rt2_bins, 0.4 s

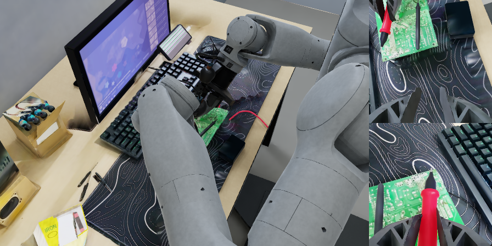R 335 -16 79, 29 61 -74, 91 -42 0, 18. L 286 131 160, 4 -41 -91, -95 26 -16, 24. Camera 70 574 852, 28 -56 -78, -90 -44 0

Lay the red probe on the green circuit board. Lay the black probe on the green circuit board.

0 129 129 120 128 129 129 255 128 127 128 128 128 128 180
